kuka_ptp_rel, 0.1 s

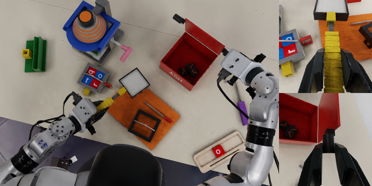R joints -65 -62 23 27 9 13 61, 411 -210 170, 64 46 -62, 77 -39 50, 17. L joints 11 50 -4 -44 -40 34 -1, 223 112 63, 69 -54 -49, -62 -78 -2, 20. Camera 85 -28 911, 23 5 -97, 21 -98 0

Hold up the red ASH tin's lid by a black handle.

R: GRIP(6.6)
L: PTP_REL {A1 1.31, A2 -1.30, A3 -1.64, A4 -0.28, A5 1.85, A6 -0.70, A7 1.84}
L: GRIP(6.0)
